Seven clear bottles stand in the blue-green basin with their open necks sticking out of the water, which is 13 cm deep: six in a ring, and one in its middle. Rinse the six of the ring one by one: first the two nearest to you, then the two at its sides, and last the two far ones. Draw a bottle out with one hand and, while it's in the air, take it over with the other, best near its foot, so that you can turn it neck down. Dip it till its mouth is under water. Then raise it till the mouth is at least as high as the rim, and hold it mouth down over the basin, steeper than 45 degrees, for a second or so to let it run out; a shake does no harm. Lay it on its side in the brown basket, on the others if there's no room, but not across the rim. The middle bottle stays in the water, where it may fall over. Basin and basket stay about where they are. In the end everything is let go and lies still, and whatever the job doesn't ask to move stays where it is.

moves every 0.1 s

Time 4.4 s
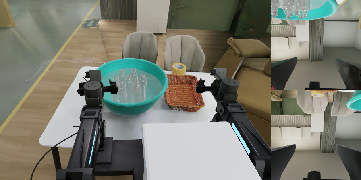C538 R592626439503511599400498503086 L460624435499504600400499499087

R495498507 L509501511499501500500
R489495515499500501500 L519503522498501500500
R489489519500501504500 L522499527498502501500
R490484520502502506500 L519493528498501501500
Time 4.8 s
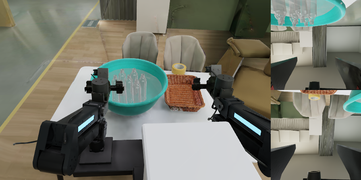C538 R588626444501515599400497501086 L468628442503513599400497503087

R489486520501502508500 L521492529496503500495
R489487520500502509500 L522496529494504500495
R489488520500502509500 L522500529492505500494
R489489519499501509500 L523502529491505501500
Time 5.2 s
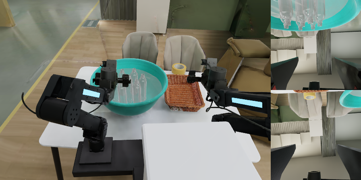C538 R583623451500518598401488502086 L477628453508523597401495509080

R490490517498501510500 L525504528491506501500
R491492515498501510500 L525508527490506501500
R492495513497501510500 L524509527489506501495
R493496511497501509500 L524510527489507501495
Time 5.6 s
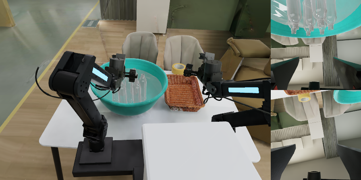C538 R579621457498521598403477503086 L486631464515536592402494518077

R495496509497500509500 L525512526489507501495
R495498507497500509500 L525513525489507501500
R496499506496500509500 L523514524489507502500
R496499506496500509500 L521515522489506502500
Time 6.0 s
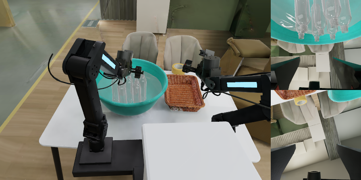C538 R578620460496525597406467504086 L495636474521548585404496527073

R498500504497500506500 L513511512492504501500
R499500503497500506500 L510509508492505501494
R498500503497500508500 L511509511490506502494
R497499504496500509500 L511510510488507502495
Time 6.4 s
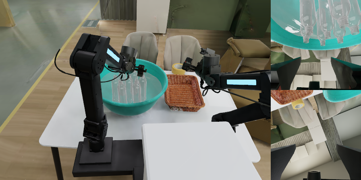C538 R577620461493527596409459505086 L500639479526558578406497533068

R498499505496500509500 L507511506487507503500
R498499505496500509500 L505511504488507502500
R497500504496500509500 L505510503489506502500
R497500504496500508500 L505509503492504502494
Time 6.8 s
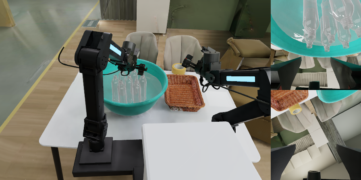C538 R575620462489531595414449507086 L502641481529568567408500540065

R498500505496501508500 L505508504495503501494
R498499505497501508500 L505508504498502500494
R498499504497500507500 L505507505
R499499503498500504500 L504504505
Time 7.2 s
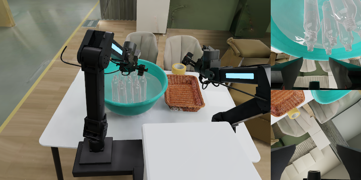C538 R574620464487533593419442509086 L503644482530570565409500542059

R499499503 L504503506
R498499504499501502500 L505503506
R499499503 L504503505
R501500502 L503502503
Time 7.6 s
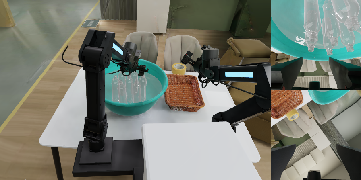C538 R573620465486534593420441509086 L504645483530570565409500542059

R501500502 L502501503
L502500503
R501499501 L501501503
R502499501 L501501502
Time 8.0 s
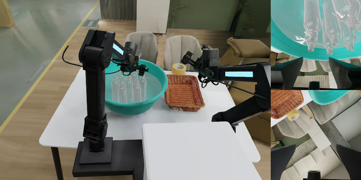C538 R573620465486534593420441510086 L504645483530570565409500542059

hold
hold
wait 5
R491495503500500501500 L502514502
R483490506 L503529504
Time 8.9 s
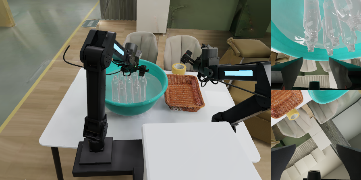C538 R572618466486534593421440510086 L505648484530570565409500542059

R478491506498499503500 L503536503499500500493
R479496506497500505500 L502533503499500500493
R479499506496500507500 L501524503501500500492
R479499506496500508500 L501520502501500500495
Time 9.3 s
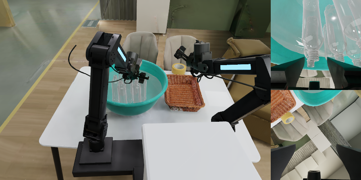C538 R563616469483535592425435511086 L506660485530570564410500543050

R478498506496500509500 L500511501500500500460
R478499505495500510500 L499504500500500500460
R478500505495500510500 L499501499500500500465
R478501506495500510500 L499502499500500500478
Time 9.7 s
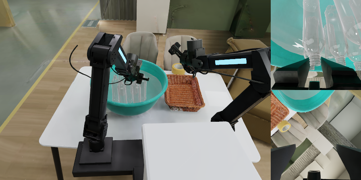C538 R555615472478537590434427514086 L506661486531570565410500543023

R478501506495500510500 L499502498499500500478
R478501506495500509500 L499502498499500500478
R479501505495500508500 L499487498
R481502504496500508500 L499472498
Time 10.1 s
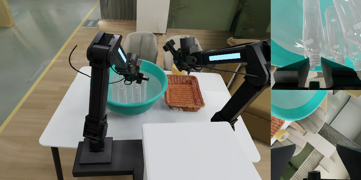C538 R547615474474539588443420518086 L506659485531571564410500543022

R486502503497500506500 L500468500
R487501503497500506500 L499466500501499499490
R486500504497500506500 L497466497
R484502503497499506500 L496461498500498498490
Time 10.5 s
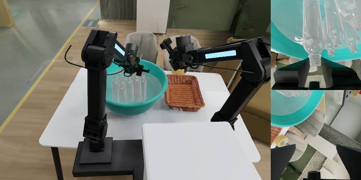C538 R542614476471539587449416521086 L506645485531569565409501542022

R489503501497499504500 L497474499
R489502501497499505500 L491478495501496494490
R486501503497499506500 L484474492503494491490
R484503502496499506500 L482468493505493489490
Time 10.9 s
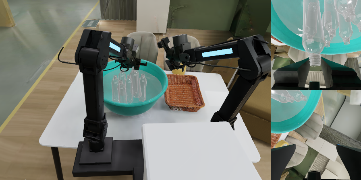C538 R537615477468540586455414524086 L501635484532565569408506538022

R485502502496499507500 L481469493506492487490
R486502502496499508500 L480471490506492485490
R489503501497499506500 L484477493505493489490
R489503501497498507500 L485476492506493488490
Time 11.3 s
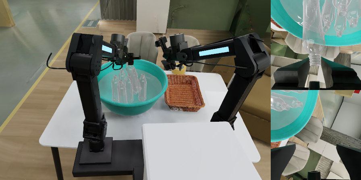C538 R533615479465540585463411527086 L494626480535555576406518529022

R488502502496498509500 L482474489506492485490
R491501501497499507500 L486478493505494488490
R493501500497499507500 L487478493506493488490
R492501501496499508500 L484477488507491485490
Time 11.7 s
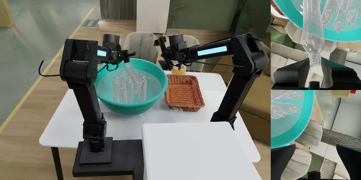C538 R530615479460540583471409530086 L488619476535545582408532522022

R492502501495499510500 L481472487508489483490
R493502501495499511500 L482471488509490482490
R493502501495499511500 L486475489509490482490
R493502501495499510500 L488476490509489482490
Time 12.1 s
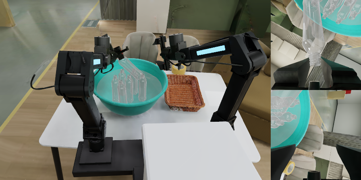C538 R528615480455539580484408535086 L481610471532529590414550514022

R493502501496499510500 L491478492509489482490
R493501501496499510500 L491480493509488482490
R494502500496499509500 L495484496509488481490
R494504500496499507500 L499485499509488481490
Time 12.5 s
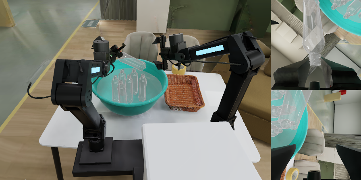C538 R526615480450536579495408539086 L479605468524514596426567509022

R494503500497499506500 L503491501509488482490
R494503500497499504500 L504495501509487482490
R494503500498499503500 L505501501509488482490
R494503500 L503502500509489484490
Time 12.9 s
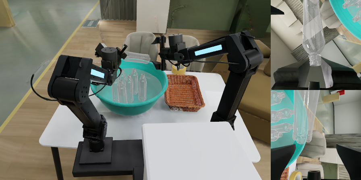C538 R524616481449536578499409542086 L482607468512502599441580506022

R494502500 L502500499508491487490
R495502500 L502496501507493491490
R496502499 L502496502505494493490
R496502499 L502498503504495494490
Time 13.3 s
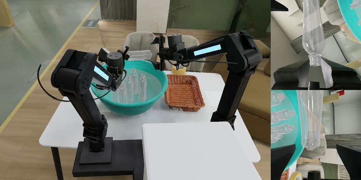C538 R523616481448536578500409542086 L484608469505495600449586507022

R496502499 L503499503503496495490
R497503500 L503499502503496495490
R497503500 L503499502503496495490
R498502500 L501497502502497497490
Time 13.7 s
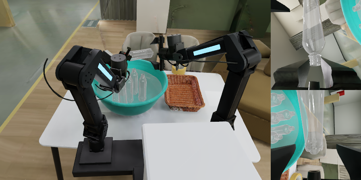C538 R523616481448536577500409542086 L486609470501492600453588507022

R498501499 L499496501501498498490
R498502499 L498496500
R498502499 L498497500
R499502500 L498497500
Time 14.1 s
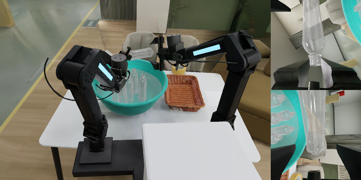C538 R522616481448536577499409542086 L486609470501492600454589507022

L498497500
L499498500
hold
hold
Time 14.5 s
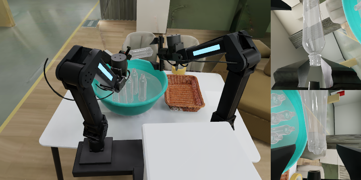C538 R522616481448536577499409542086 L486608470500492600454589507022

hold
R493504510501502499500
R485508520501503498500
R484510523501504497500
R486508522502503497500
